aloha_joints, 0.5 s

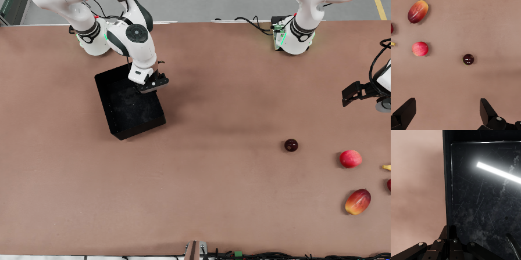R joints 17 4 30 -143 -7 146 32, 318 -183 119, 3 -3 -100, 37 -93 4, 5. L joints -4 -2 -3 -96 3 94 -5, 549 489 448, -1 6 -100, -3 -100 -6, 89. Camera 846 30 1064, -33 -2 -94, -1 100 -2
[-0.067, -0.036, -0.051, -1.682, 0.055, 1.637, -0.079, 1.00, 0.288, 0.071, 0.527, -2.491, -0.121, 2.551, 0.553, 0.05]

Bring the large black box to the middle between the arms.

[-0.086, 0.001, -0.059, -2.069, 0.024, 2.075, 0.132, 1.00, 0.312, 0.291, 0.536, -2.229, -0.293, 2.461, 0.261, 0.00]
